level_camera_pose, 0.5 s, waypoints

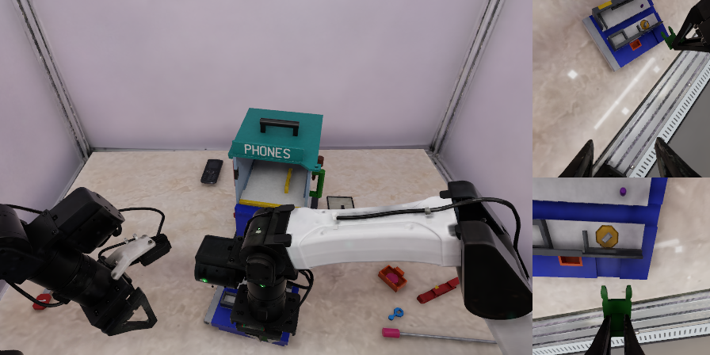R 1 588 274, -1 100 -4, 98 0 -19, 11. L -199 514 279, 45 89 10, 67 -26 -69, 59. Camera 664, 0 65 76, 100 0 0
R500647319499600496598500481011 L450628320545589510567474431059

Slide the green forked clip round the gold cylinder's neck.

R497652317499600494597500475000 L450628320545589510567474431060
